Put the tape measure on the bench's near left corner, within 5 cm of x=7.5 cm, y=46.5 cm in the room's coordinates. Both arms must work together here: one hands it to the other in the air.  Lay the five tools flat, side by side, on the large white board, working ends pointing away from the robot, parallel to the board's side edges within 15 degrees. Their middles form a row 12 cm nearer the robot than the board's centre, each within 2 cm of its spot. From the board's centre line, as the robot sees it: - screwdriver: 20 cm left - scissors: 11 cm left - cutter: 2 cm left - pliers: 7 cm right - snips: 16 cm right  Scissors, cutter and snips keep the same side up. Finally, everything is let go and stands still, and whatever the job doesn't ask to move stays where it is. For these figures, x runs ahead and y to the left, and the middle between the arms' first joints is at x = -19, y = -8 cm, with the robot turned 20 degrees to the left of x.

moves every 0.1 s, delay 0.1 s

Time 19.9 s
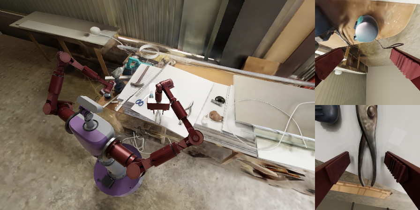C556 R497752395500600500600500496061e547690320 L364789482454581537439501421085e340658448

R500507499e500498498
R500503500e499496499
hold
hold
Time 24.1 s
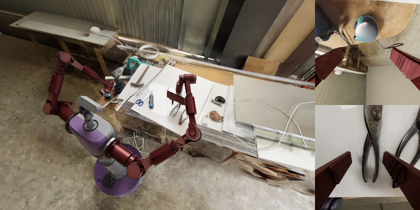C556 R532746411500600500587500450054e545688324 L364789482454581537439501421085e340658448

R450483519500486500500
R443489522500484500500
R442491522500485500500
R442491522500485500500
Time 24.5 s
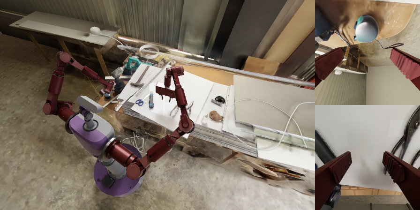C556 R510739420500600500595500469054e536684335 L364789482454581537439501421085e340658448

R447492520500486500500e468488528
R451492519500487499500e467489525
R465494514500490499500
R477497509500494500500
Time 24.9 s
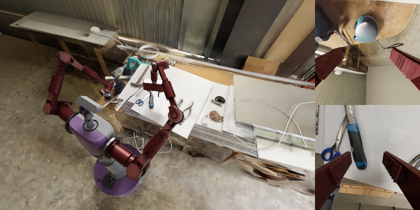C556 R488736428500600500599500489054e524681347 L364789482454581537439501421085e340658448

R490499504
R498500501
R500500500
R500500500
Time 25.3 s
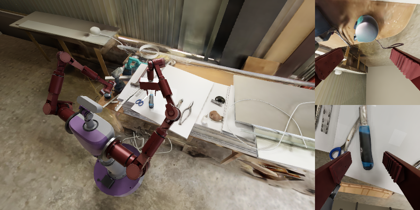C556 R484735429500600500600500492054e521681349 L364789482454581537439501421085e340658448

hold
R500509499500498500507
R499519499500495500507
R498530499499493500500
R498539498499492500500
R499534498500494500500
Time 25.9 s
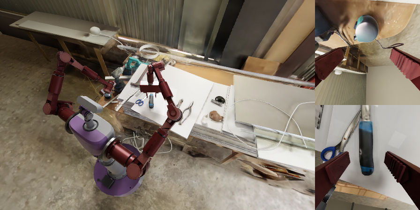C556 R483745429500600500600500500061e523684350 L364789482454581537439501421085e340658448

R500526499500496500500
R500515500
R500507500
R500503500
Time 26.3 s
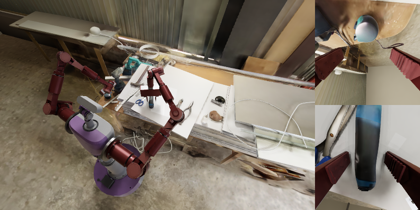C556 R483754428500600500600500506061e526688350 L364789482454581537439501421085e340658448

hold
hold
hold
R500500500500500500460
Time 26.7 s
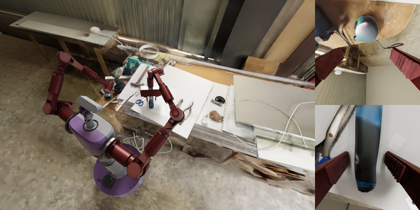C556 R483754428500600500600500506061e526688350 L364789482454581537439501421085e340658448

R500500500500500500460
R501500500500500500460
R500500500500500500463
R500500500500500500463
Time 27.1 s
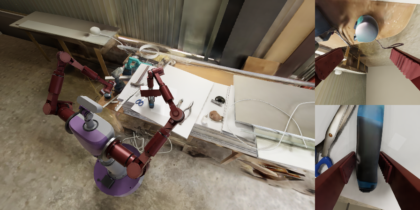C556 R483754428500600500600500506038e526688350 L364789482454581537439501421085e340658448

R500500500500500500463
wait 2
R500497500
R500495500
R506490498500503500490
R512484496500507500490
R526484492500515500490
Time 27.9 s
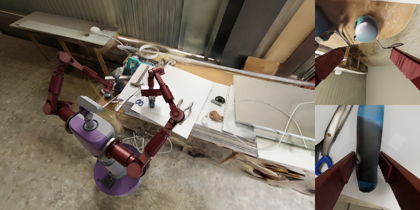C556 R485752428500600500600500503038e527687349 L364789482454581537439501421085e340658448

R539487488500521501490
R549494484500526501490
R555500483500530500490
R546506486500524500490
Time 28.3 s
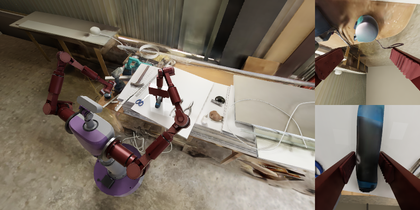C556 R502748423500600500595500468038e534686340 L364789482454581537439501421085e340658448

R535511489501518500490
R520514493500510500490
R508515497500504500490
R502511499e501499497
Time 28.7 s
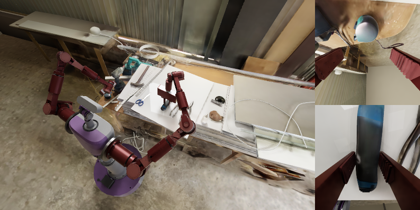C556 R515752419500600500585500447038e540687332 L364789482454581537439501421085e340658448

R501505500e499497498
hold
hold
hold
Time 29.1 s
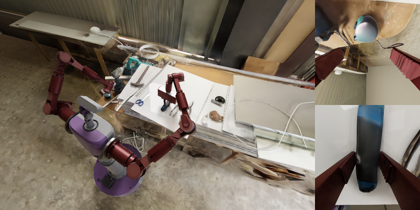C556 R516754419500600500584500446038e540687332 L364789482454581537439501421085e340658448

hold
R499500500500500500516
R499500500500500500516
R500500500500500500512
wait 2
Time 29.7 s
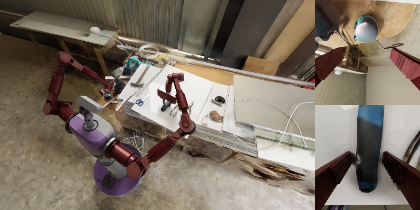C556 R516754419500600500584500446053e540686332 L364789482454581537439501421085e340658448

hold
R500495500
R500490500
R493482500
R486473501
R470474503
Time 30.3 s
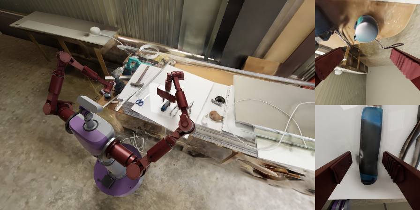C556 R514749419500600500584500446053e538684333 L364789482454581537439501421085e340658448

R456478504
R445484505
R439489506
R437491505
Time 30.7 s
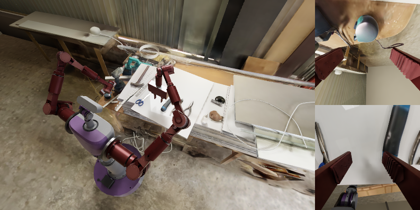C556 R494740420500600500584500446053e529679339 L364789482454581537439501421085e340658448

R437491505
R442492505
R446493504e466487516
R462495503e474489510
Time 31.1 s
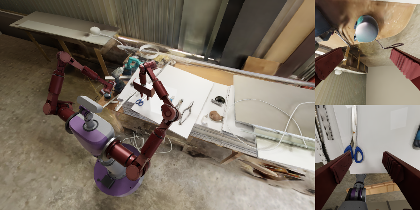C556 R468737422500600500584500446053e517675347 L364789482454581537439501421085e340658448

R476497502
R489498501
R497499500
hold
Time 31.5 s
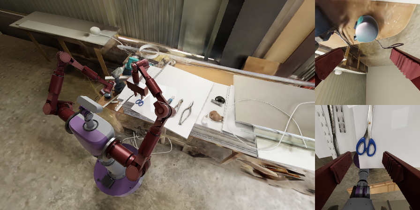C556 R459735423500600500585500447053e510672350 L364789482454581537439501421085e340658448

hold
R500510499500502500534
R499520499500503500534
R498531499499505500512
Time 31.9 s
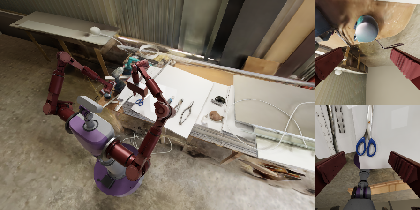C556 R459737423500600500583500445081e511673350 L364789482454581537439501421085e340658448

R498540499499507500500
R499535498500505500500
R500526499
R500515500
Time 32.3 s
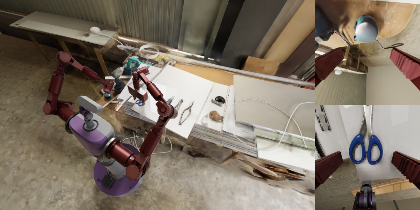C556 R458752422499600499579500439087e514677352 L364789482454581537439501421085e340658448

R500507499
R500503500
hold
hold
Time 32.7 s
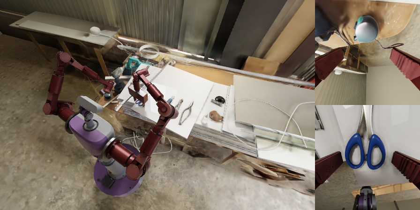C556 R458755422499600500579500439087e515678352 L364789482454581537439501421085e340658448

hold
R500500500500501500460
R500500500500501500460
R500500500500500500460
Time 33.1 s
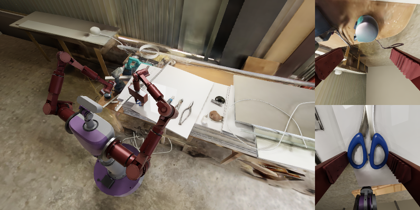C556 R458755422499600500579500438065e515678352 L364789482454581537439501421085e340658448

R500500499500500500460
R500500500500500500460
R500500500500500500460
hold
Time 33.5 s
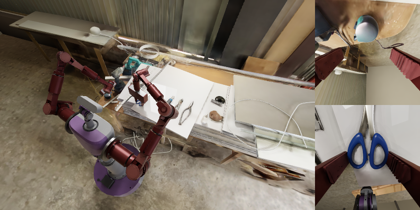C556 R458755422499600500578500438064e515678352 L364789482454581537439501421085e340658448

hold
R500498500
R500496500
R504490500
R509485500
R524484499500497500490
R537486497500496500490
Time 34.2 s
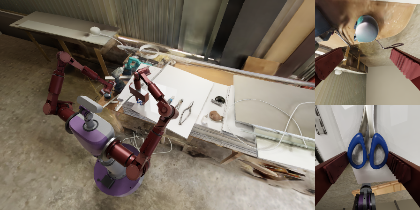C556 R461751422500600499579500439064e516677350 L364789482454581537439501421085e340658448

R547493497500496500490
R554500497500495500490
R545507497500497500490
R534512498500498500490
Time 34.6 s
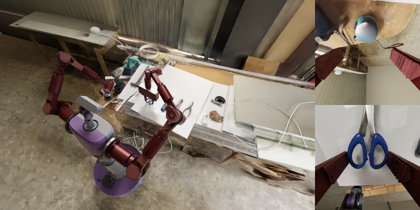C556 R481748421500600500583500445064e525678343 L364789482454581537439501421085e340658448

R519514498
R506514499
R502510500
R500505500
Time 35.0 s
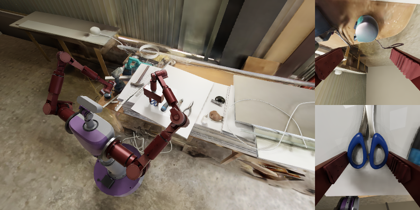C556 R488754420500600500584500446064e530681340 L364789482454581537439501421085e340658448

hold
hold
hold
hold
R500500500500500500516 L502501497499497497476
